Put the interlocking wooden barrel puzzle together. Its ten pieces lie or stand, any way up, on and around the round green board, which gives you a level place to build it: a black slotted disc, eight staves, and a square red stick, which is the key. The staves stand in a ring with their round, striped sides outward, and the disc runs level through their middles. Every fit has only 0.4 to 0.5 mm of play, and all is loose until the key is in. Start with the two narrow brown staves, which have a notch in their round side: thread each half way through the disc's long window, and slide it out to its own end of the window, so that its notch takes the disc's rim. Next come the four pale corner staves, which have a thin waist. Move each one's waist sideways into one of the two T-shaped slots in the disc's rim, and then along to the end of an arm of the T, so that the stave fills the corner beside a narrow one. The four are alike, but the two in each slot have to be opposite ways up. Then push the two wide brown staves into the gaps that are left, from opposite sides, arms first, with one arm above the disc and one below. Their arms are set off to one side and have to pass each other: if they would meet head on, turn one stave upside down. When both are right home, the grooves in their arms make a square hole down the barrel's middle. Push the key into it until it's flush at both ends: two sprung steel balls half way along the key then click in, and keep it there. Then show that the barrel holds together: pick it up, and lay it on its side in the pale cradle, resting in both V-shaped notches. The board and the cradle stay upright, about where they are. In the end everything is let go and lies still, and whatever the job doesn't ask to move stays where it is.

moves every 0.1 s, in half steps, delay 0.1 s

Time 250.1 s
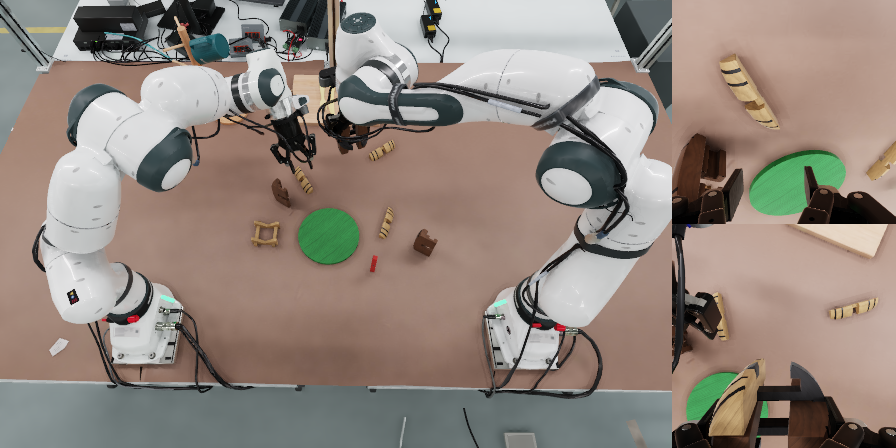C563 R505712428499600504594499535083e592617346 L468752426525585454597477512055e405634365

R498508576500506502490 L496534508511472524500
R500508582498506502490 L498538506511470526500
R500508580498506502490 L498542508513468526500
R498506572498506502490 L498540508513472524500
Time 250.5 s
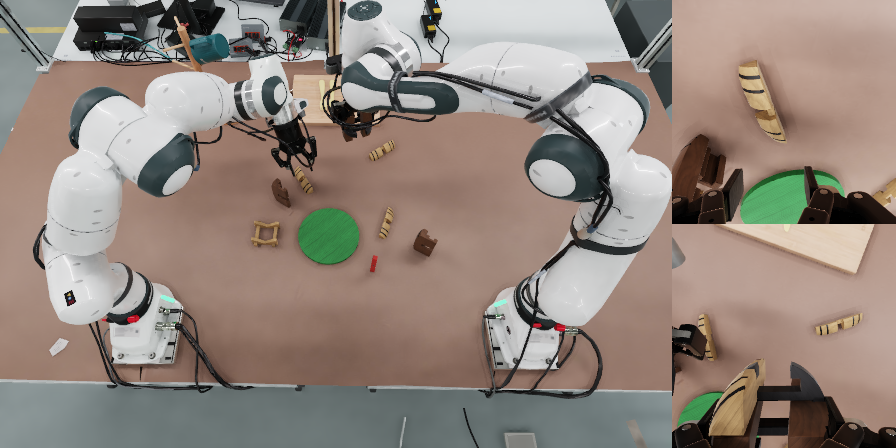C563 R509713440500600505595499531083e590619351 L468757427522589461595488527055e406634362

R496506568498506502490 L498540508513474522500
R492506558498504502490 L498538510511478520500
R487508550496504502490 L498534512510480518500
R485508544 L498532512508482518500
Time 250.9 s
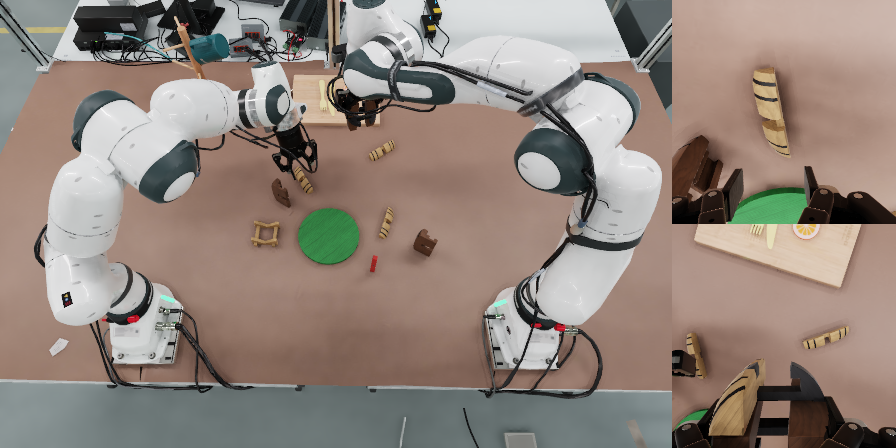C563 R512712448500600506596498528083e589622354 L468760427520592466593493536055e408634360

R485508538 L500528512508484516500
R483508532496502504490 L500524512508488514500
R481508529496502504490 L500522512508490512500
R481508527496502506490 L500522510508490512500
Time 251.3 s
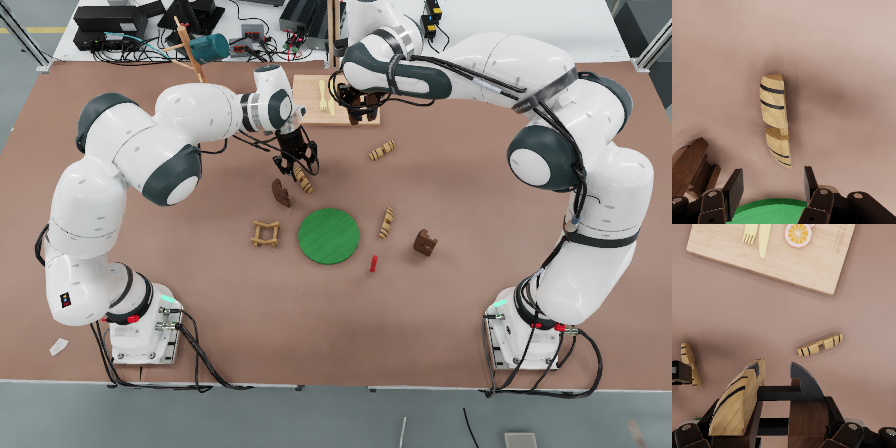C563 R513713453501600506597497526083e588624357 L467763428518593468590497543055e409635359

R481508525496502506490 L500522510508490512500
R483508524496500506490 L500522510508490512500
R481508521 L502520510508492512500
R478508515 L502516510506494510500
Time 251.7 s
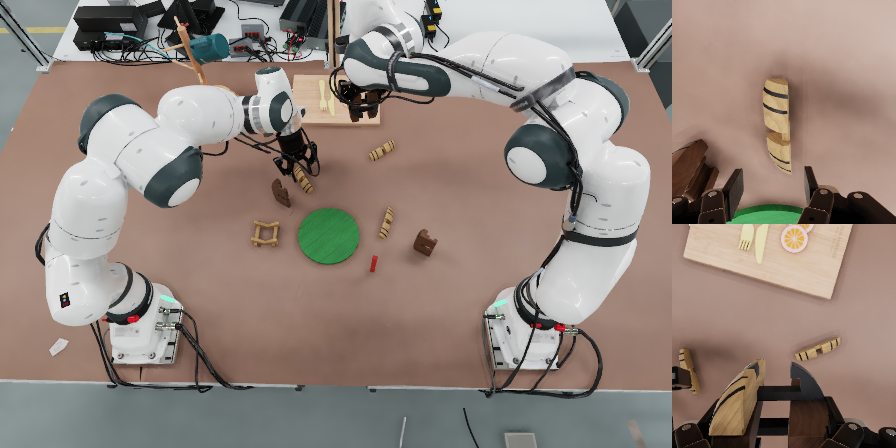C563 R514713455501600506597498525083e588624358 L467764428518594470589498546055e410635359

R478508511 L502514510506496508500
R476508507 L502512510506498508500
R476508507 L502512510506498508500
R476508507 L502512508506498506500
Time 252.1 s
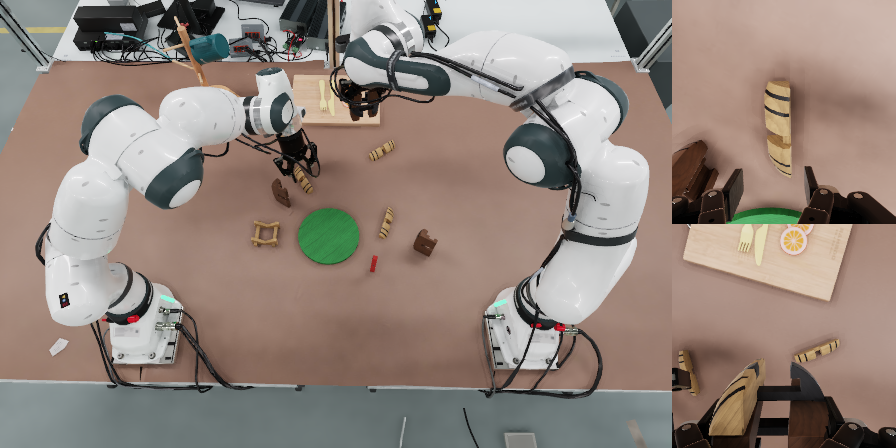C563 R514713456500600506597498525083e587625359 L467765428516594471588499547055e411635358

R480508509 L504508506
R486506506 L504506504
R492504504 L502502504
R496500498 L500498504
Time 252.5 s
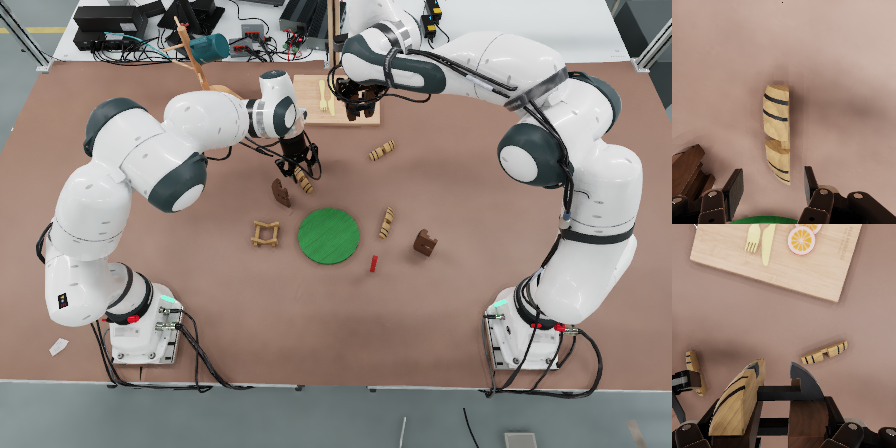C563 R511714457498600504597501526083e586626360 L467766428514595473588500548055e412636357

R500496496 L500496504
R502496496
R504496496
R504496496
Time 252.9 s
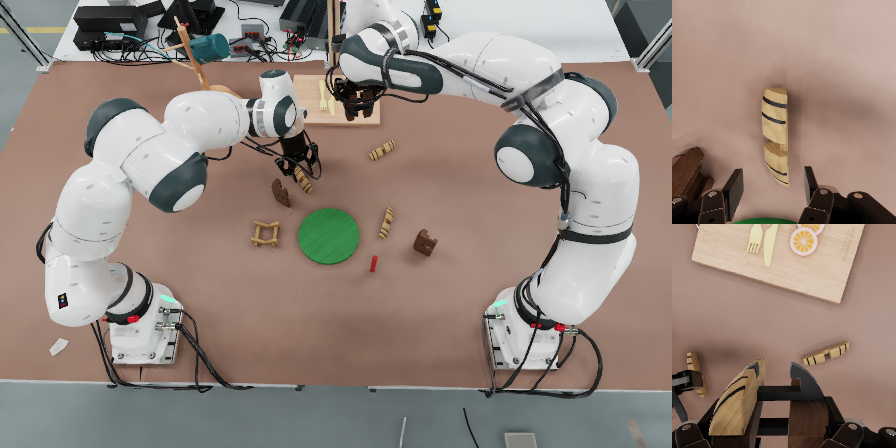C563 R511714457498600505597500526083e585627360 L467766429515595474588500548055e412636357

R504498496
R504498496
R504498496
R504498496
R504498496
R504498496 L500502496
R504500496 L502506496
R504500496 L502516492
R504502496 L504524490
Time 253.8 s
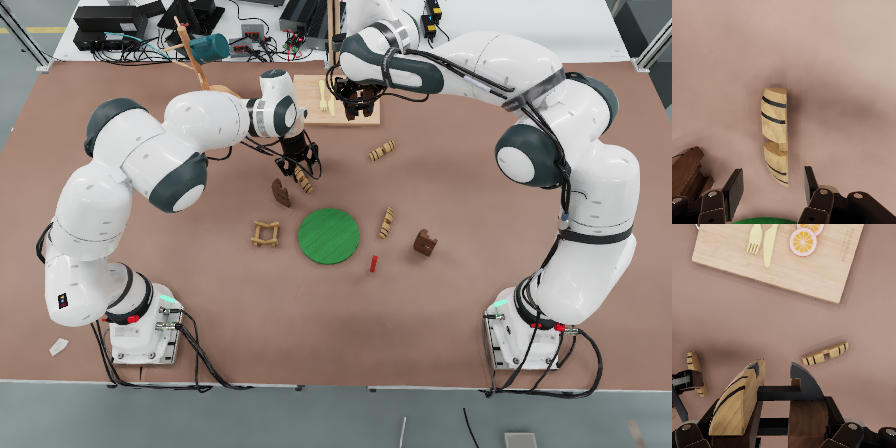C563 R511713457498600505597500526083e585627360 L467766429514595473588500548055e412637357

R504502496 L504532490
R502502498 L506534492
L508530496
L510526500
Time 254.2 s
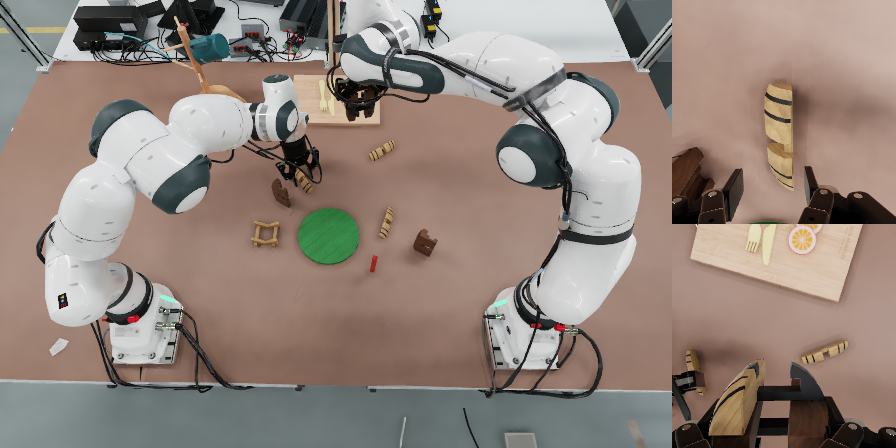C563 R511713456499600504597500526083e586626360 L467770426512595472588502547055e413638358

L512524502
L512522504502498494500
L514518504502498494500
L514518506502496494500
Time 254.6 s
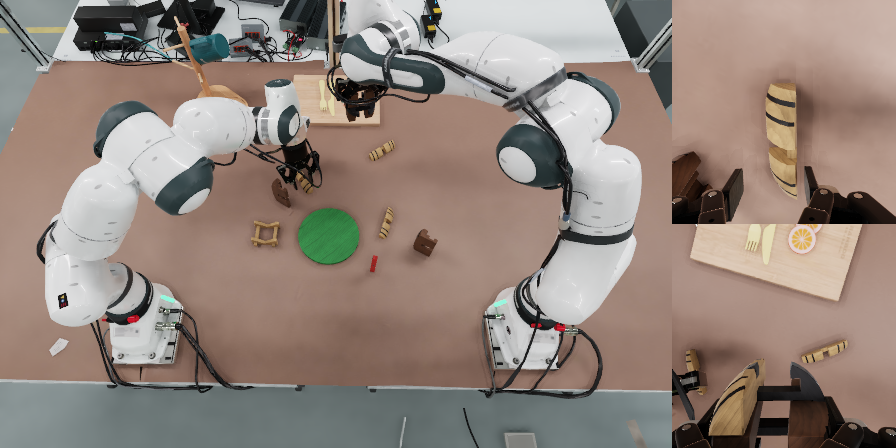C563 R511713456499600504597500526083e586626360 L467772426511595472589503546055e414639358

L514516506502496492500
L514512506502496492500
L514510508502496492500
L514508508502498492500
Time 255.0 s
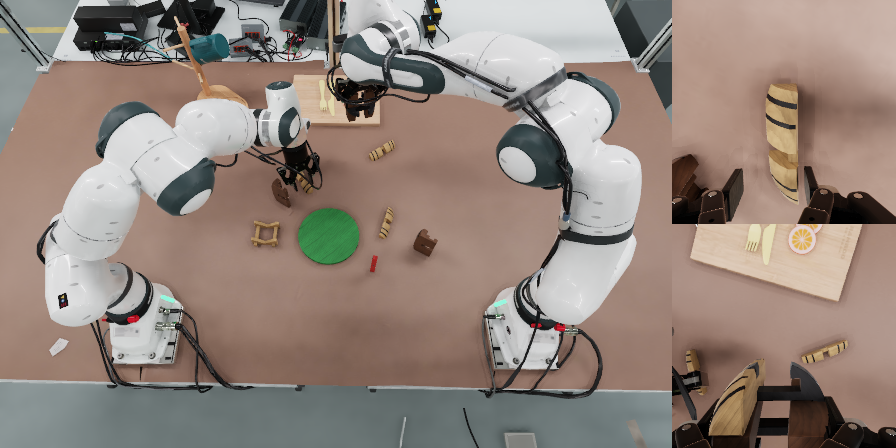C563 R511713456499600504597500526083e586626360 L467774425511595472589503546055e415640358

L514506508502498492500
L514506508502498492500
L510506506502498494500
L506506504
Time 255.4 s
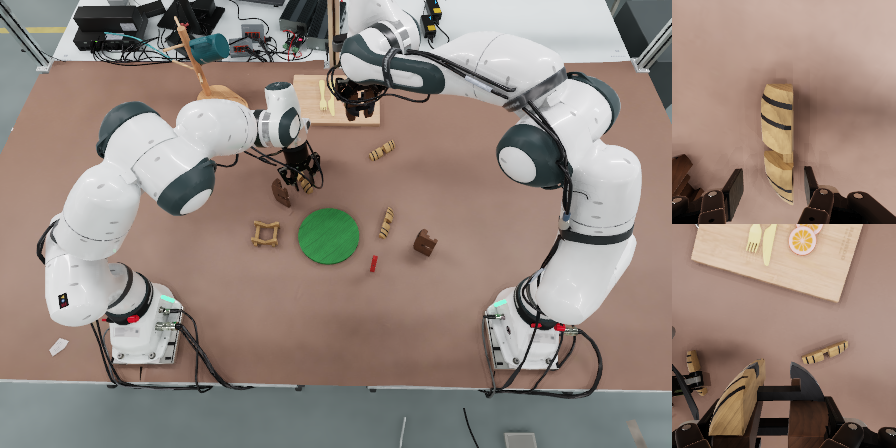C563 R511713456498600505597500526083e586626360 L468774426514595473588501548055e415640358

L504504502
hold
hold
hold
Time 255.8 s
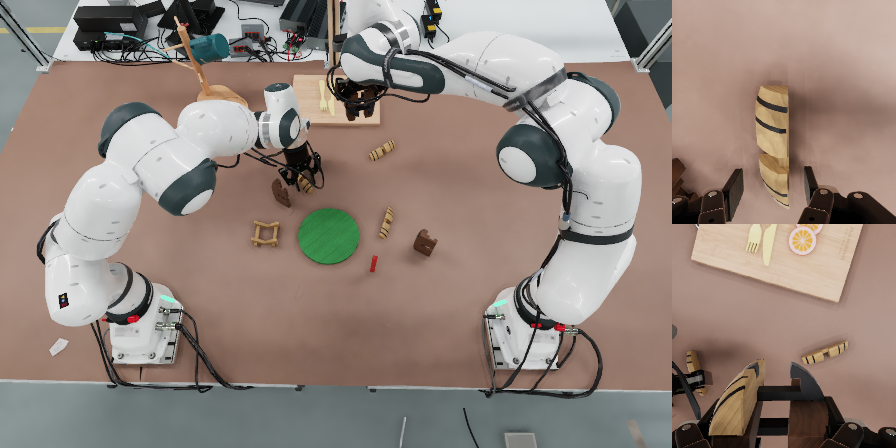C563 R511713456498600505597500526083e586626360 L469775426515595473588500548055e415640358

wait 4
L498500498
L498502498
L500504498
L500504498500500500460
L500502498500500500460
L498502498500500500460
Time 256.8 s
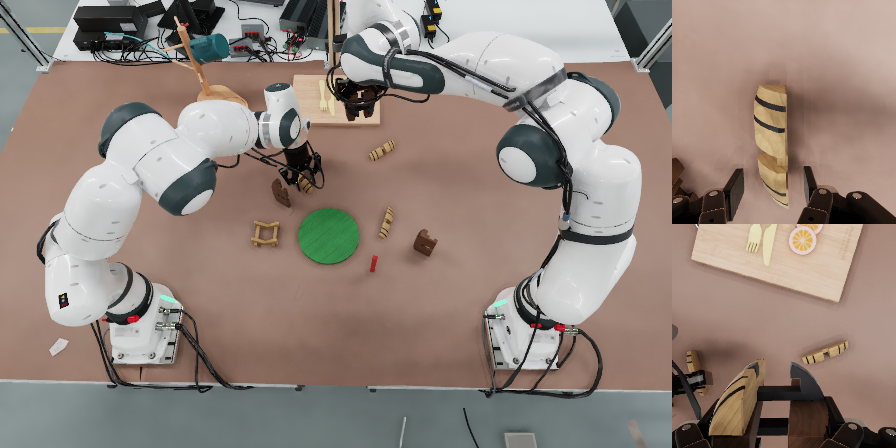C563 R511713456498600505597500526083e586626360 L469775426515595473588500548037e415640358

L498502500500500500463
L498502500500500500476
L498502500500500500476
L498502500500500500476
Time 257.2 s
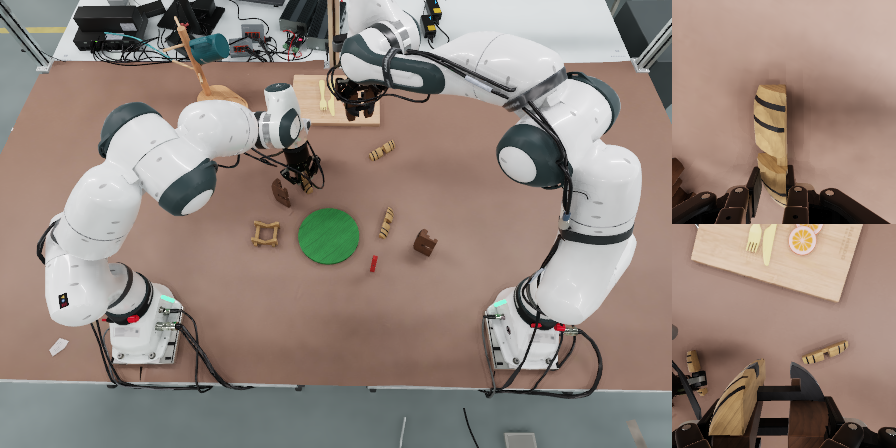C563 R511713456498600505597500526083e586626360 L469775426515595473588500548025e415640358

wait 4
L498494500
L498488500
L502470500502500502490
L504452500506502502490
L516434502518502504490
L526422499528504507490
L534418493538504513490
L536420483542504517490
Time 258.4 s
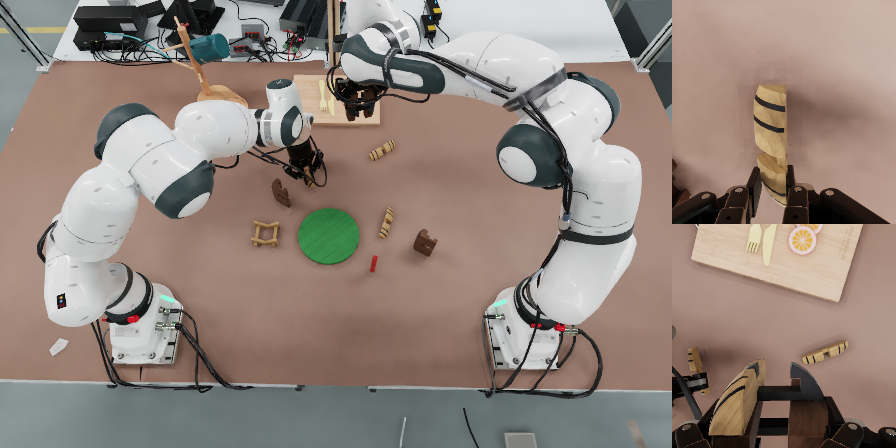C563 R511713456498600505597500526083e586626360 L473770429514597481589496546025e415638355

L536422481544502517490
L534426485546502517490
L530428491546502517490
L528428495546502517490
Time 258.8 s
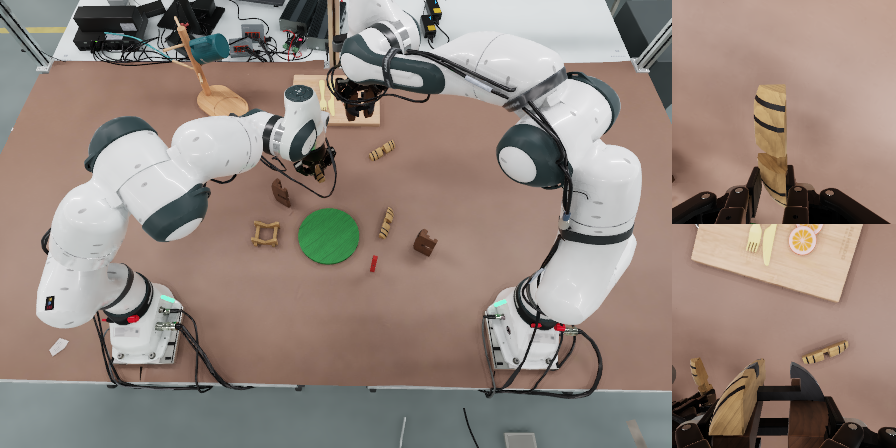C563 R511713456498600505597500526083e586626360 L482760429506600507591491540025e416634341

L530428497546502517490
L532430501548502517490
L534434505551500519490e514512418
L536436509553500519490e522526415
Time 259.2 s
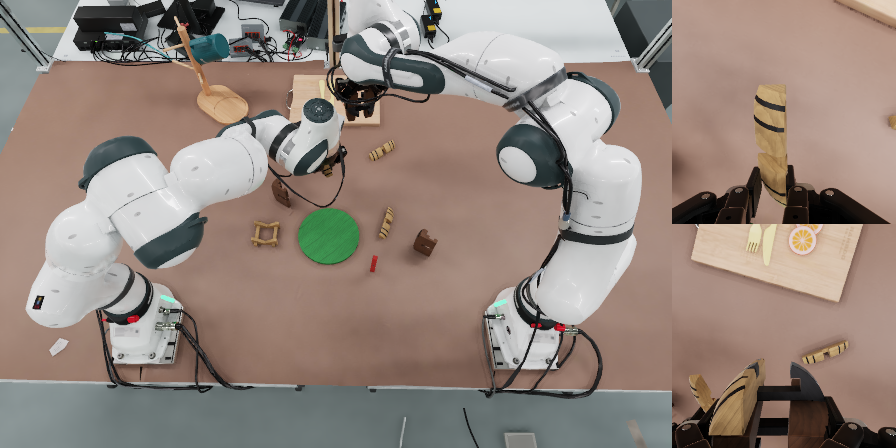C563 R511713456498600505597500526083e586626360 L487751428501597525593490536025e417634331

L540438513553500519490
L544434517553502519490
L549428521557502521490
L551426523557500521490
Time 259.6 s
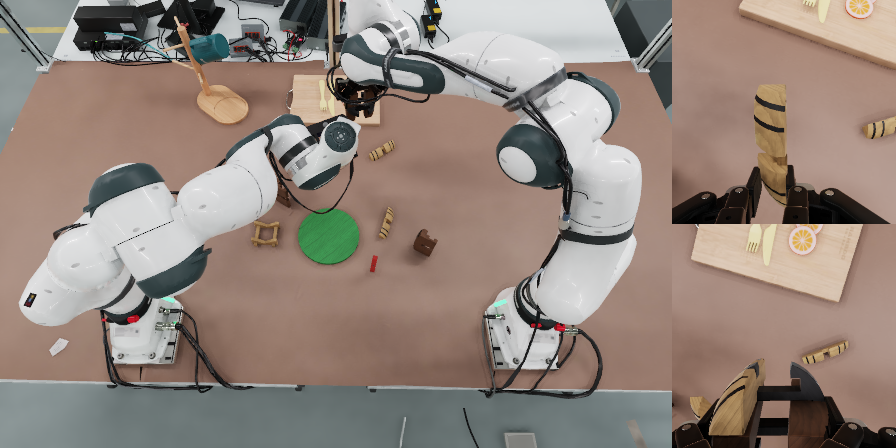C563 R511713456498600505597500526083e586626360 L494743427494588548595490530025e421639319

L551424521559498522490
L549420519557498523490
L548416517559498522490
L548414517559498522490
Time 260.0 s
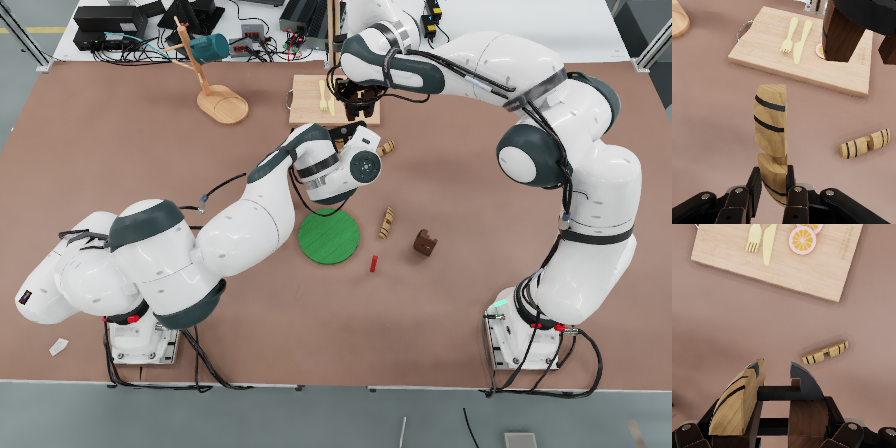C563 R511713456498600505597500526083e586626360 L500738428489576564596492526025e425648310

L546410515559496522490
L548408513561496522490
L548406513561496520490
L548406513561496520490
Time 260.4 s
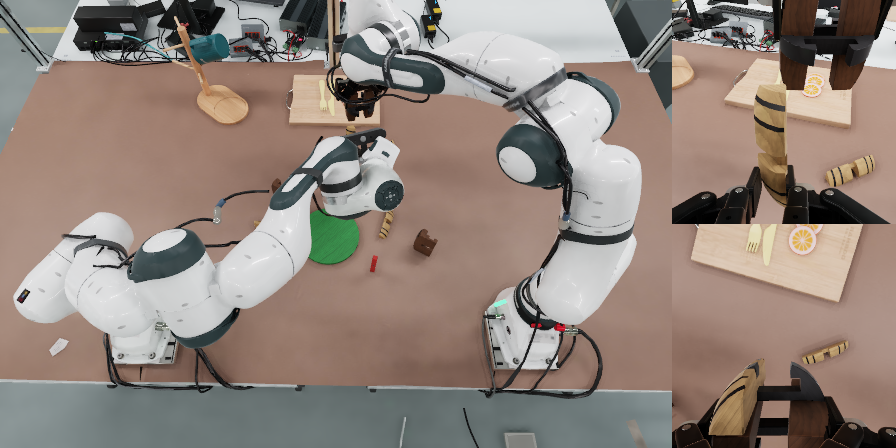C563 R511713456498600505597500526083e586626360 L507730430482558580597498524025e430660304

L539414519552496517490
L531420525546496513490
L517434530534496507490
L507444534526496503490
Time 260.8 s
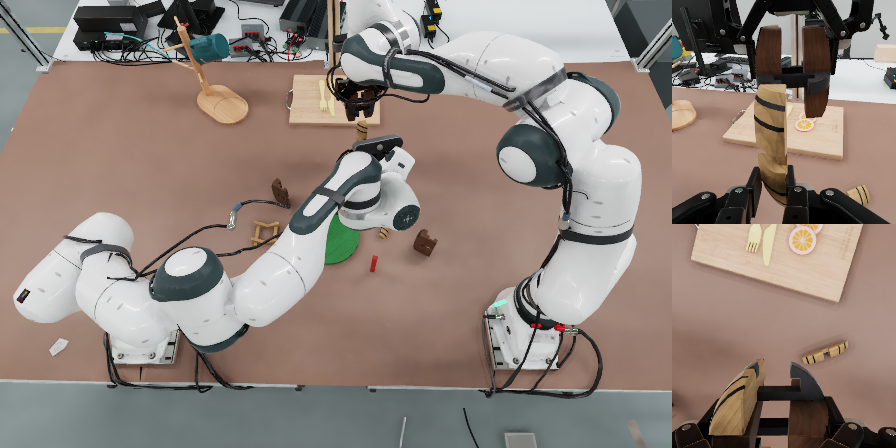C563 R511713456498600505597500526083e586626360 L513724432478538590597503523024e433671302

L499450532518496500490
L497452528516496498490
L499452520514496498490
L502454516514498498490
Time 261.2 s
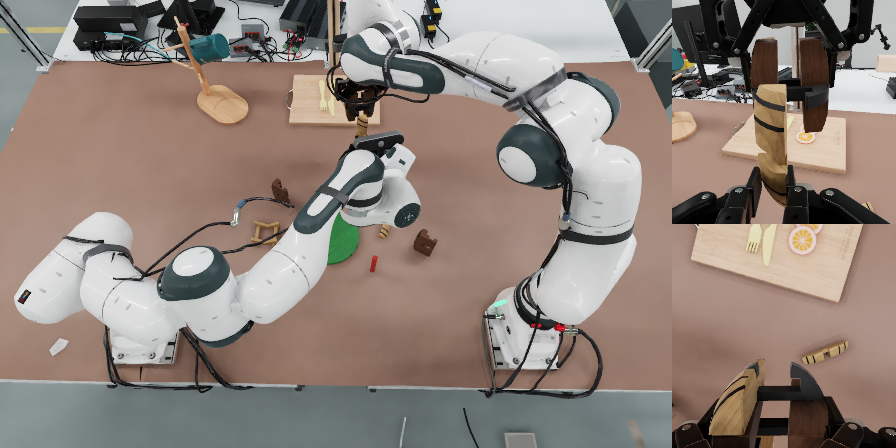C563 R511713456498600505597500526083e586626360 L512723437476536590597503524024e434674304

L504456516514498498490
L504456512514500498490
L506458510514500498490
L506458506514500498490
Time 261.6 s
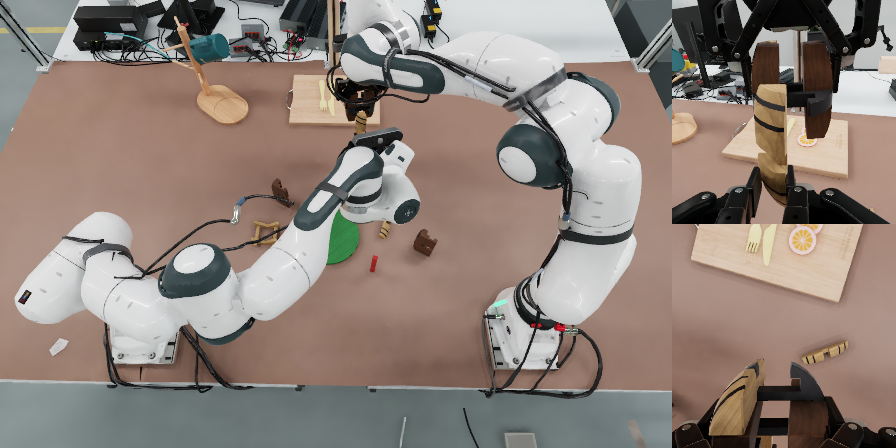C563 R511713456498600505597500526083e586626360 L511723438476536590597503525024e435674305

L508458504514500498490
L508458504514500498490
L508458504514500498490
L508464502512500498490
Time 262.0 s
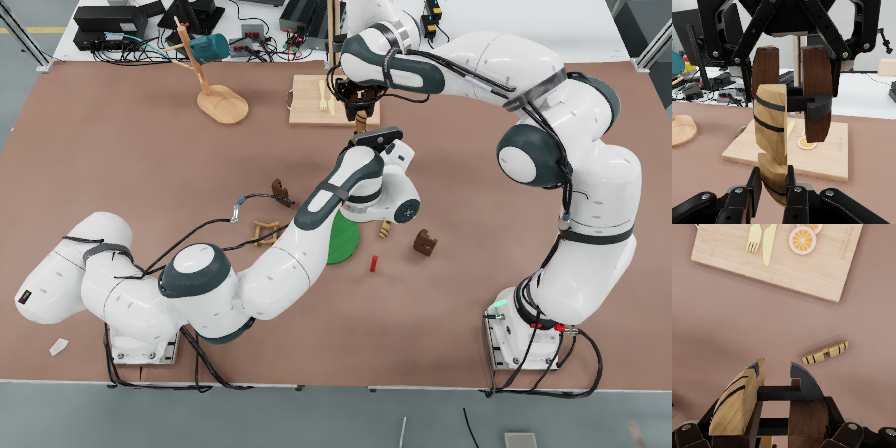C563 R511713456498600505597500526083e586626360 L511721438476534591597502525024e435674306

L504478500508500498490
L500490498
L496498496
L496500496
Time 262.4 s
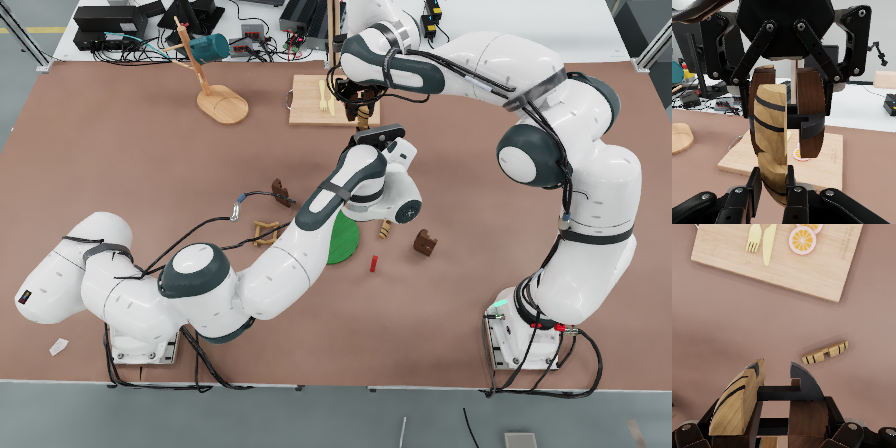C563 R511713456498600505597500526083e586626360 L513717439477531592597500524024e435674306

L496500496
L496500496
L496500496
L494500496
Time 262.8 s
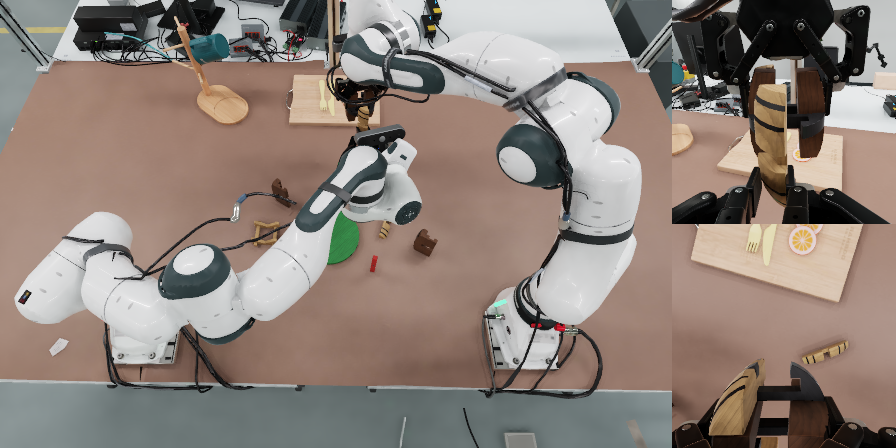C563 R511713456498600505597500526083e586626360 L513717439477531592597500524024e435674305

L494500498
L494500498
L494502500
L496502500
L496502500
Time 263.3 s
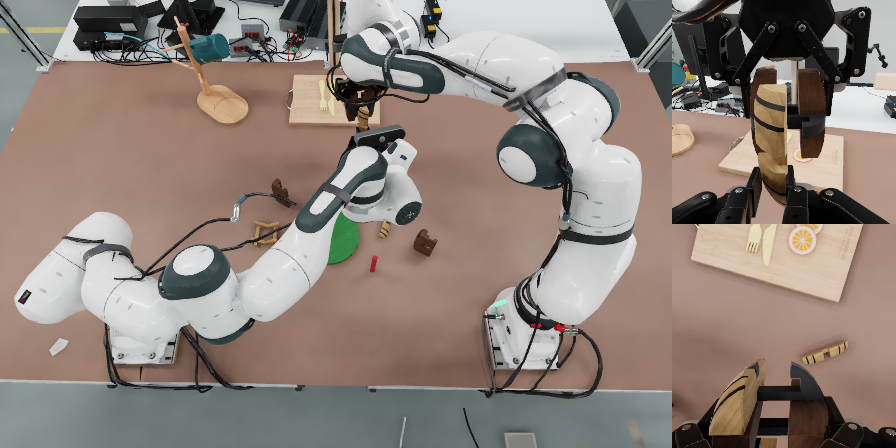C563 R511713456498600505597500526083e586626360 L512717439477530592597500525024e434674305

hold
hold
hold
hold
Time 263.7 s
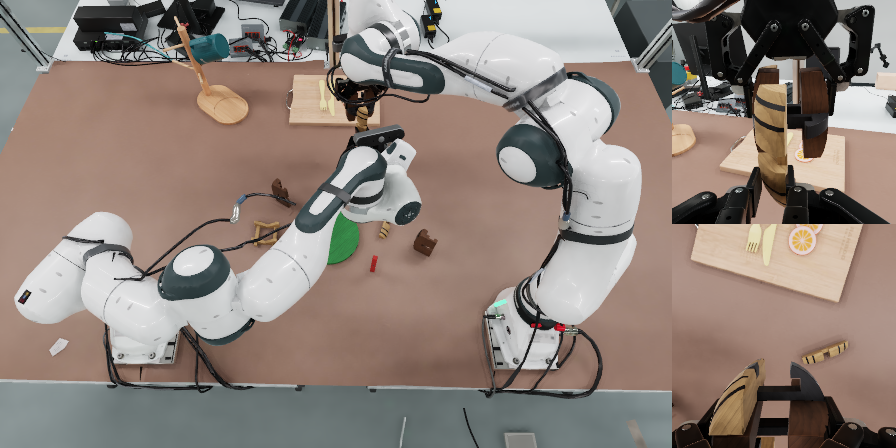C563 R511713457498600505597500526083e586626360 L512717439476530592597500525024e435674305

hold
L500500502
L500500504498498498490
L500502510
L498502516496496498490
L498504518494496498490
L499504520494494498490
L504504514494496498490
L508504510494498498490
L512506506494498498490
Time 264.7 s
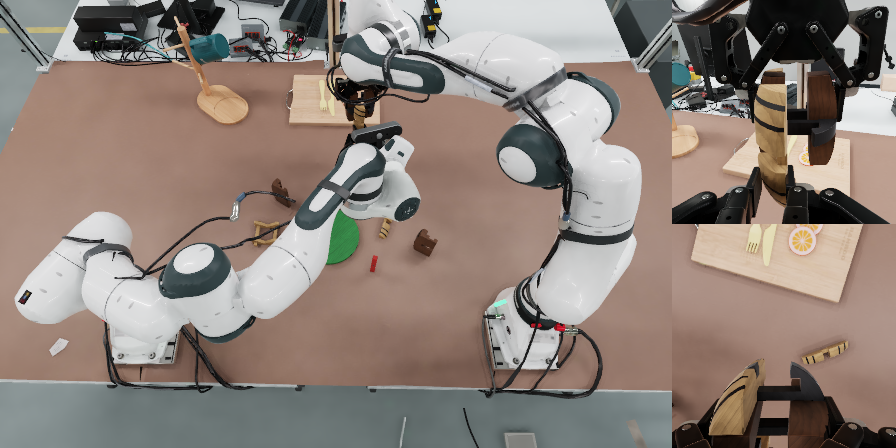C563 R511713457498600505597500526083e586626360 L510717441474530592596500527024e435674306

L512506504494498498490
L512506504494498498490
L510508504494500498490
L508510504494500498490
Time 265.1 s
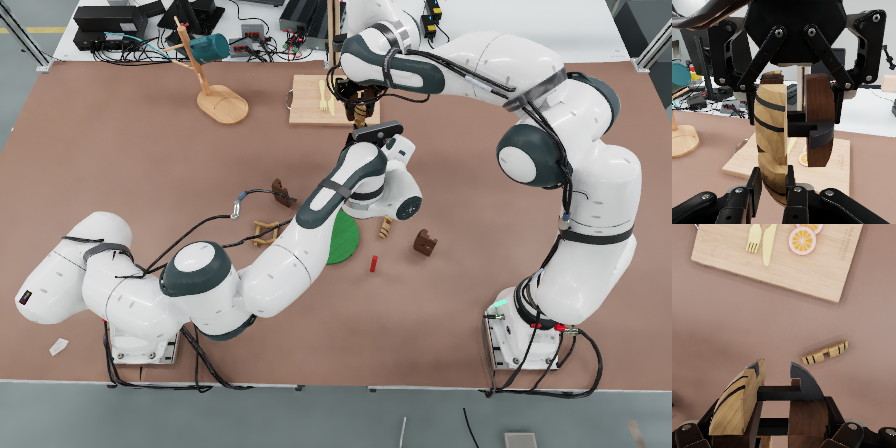C563 R511713457498600505597500526083e586626360 L511716441474530592596500527024e435674307

L504508500
L500506498
L498502496
L498500496
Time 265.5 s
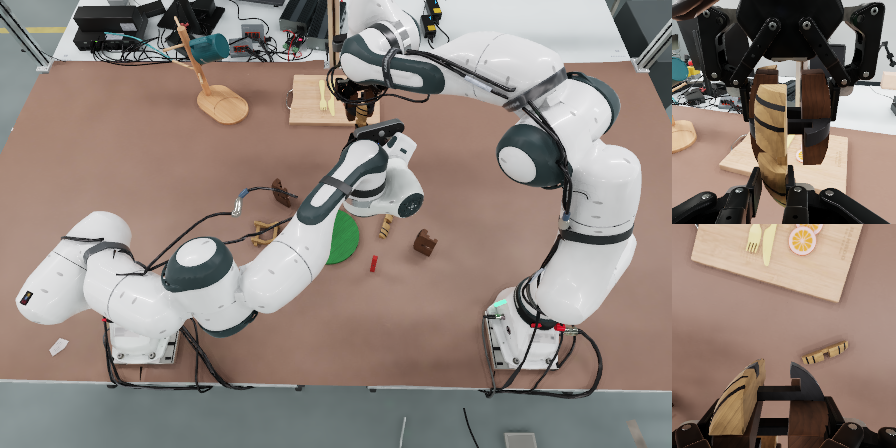C563 R511713457498600505597500526083e586626360 L512718442474532591596499527024e435674309

L498500496
hold
hold
hold
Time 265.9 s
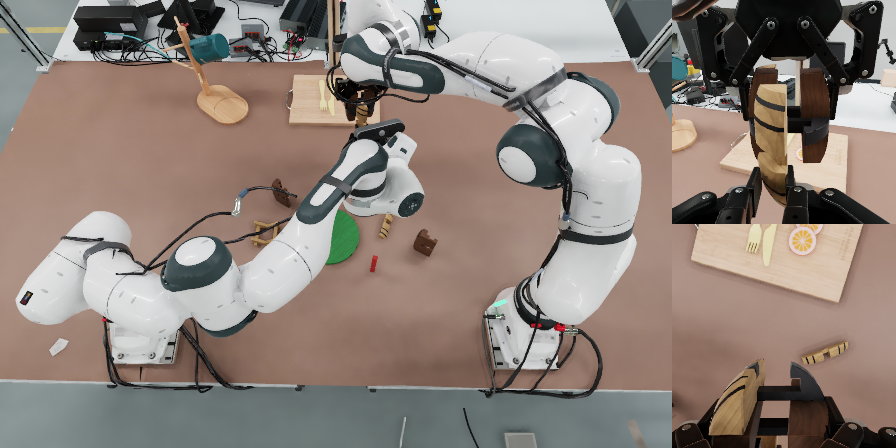C563 R511713457498600505597500526083e586626360 L512718441474533591596500527024e435674309

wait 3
L496498500
L496498502
L496498504
L494498508
L494498510
L494498514
L494498516
L496498518
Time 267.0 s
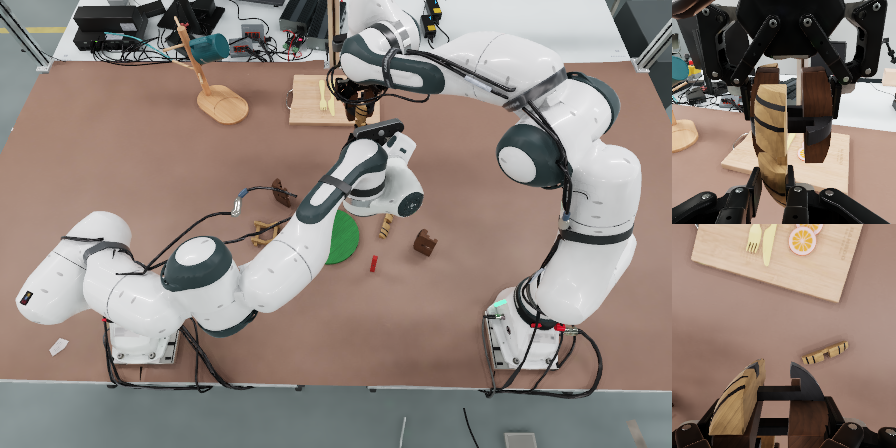C563 R511713457498600505597500526083e586626360 L511718442474533591596500528024e435674309

L498496518500500500490
L498496518
L500496516
L502496514
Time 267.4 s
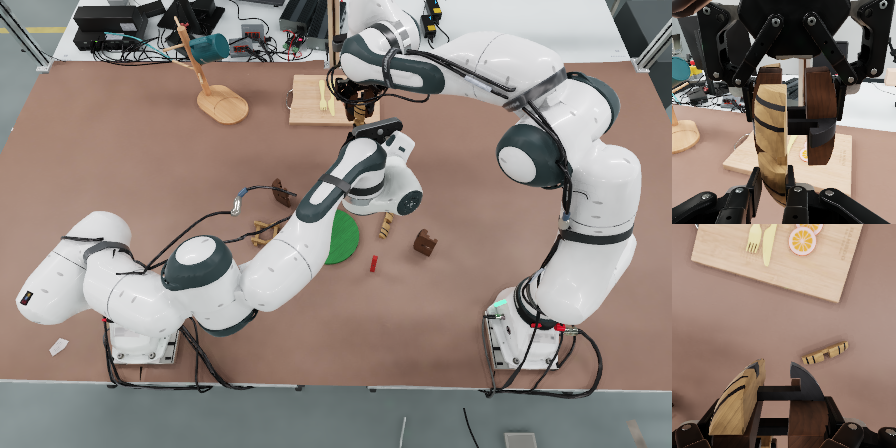C563 R511713457498600505597500526083e586626360 L510718443473533590596501528024e435674309

L502496512
L502496512
L504496512
L506498510
L508500506
